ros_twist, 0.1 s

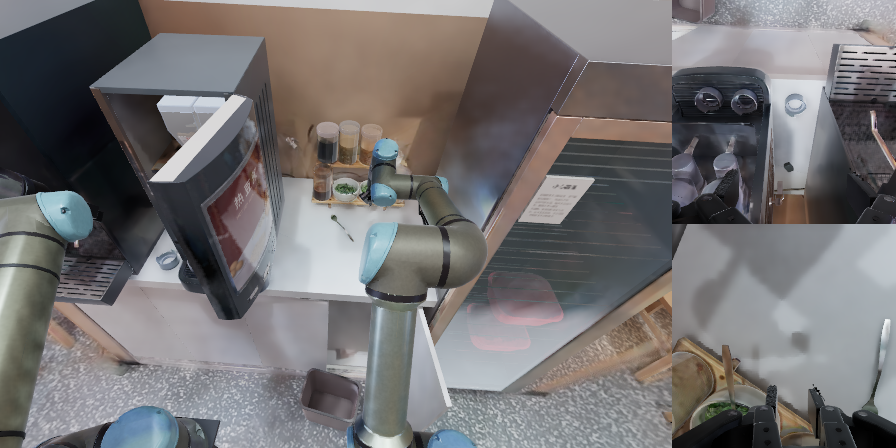R 824 -172 142, 31 1 -95, -58 80 -18, 28. L 371 529 444, 51 1 -86, -2 100 0, 88. Camera -93 -59 969, 69 2 -73, 6 -100 3

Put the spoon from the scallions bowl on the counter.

right_twist: {linear: {x: 0.088, y: -0.103, z: 0.019}, angular: {x: -0.34, y: 0.20, z: -0.01}}
right_gripper: {position: 0.028}
left_twist: {linear: {x: 0.000, y: 0.000, z: 0.000}, angular: {x: 0.00, y: 0.00, z: 0.00}}
left_gripper: {position: 0.088}
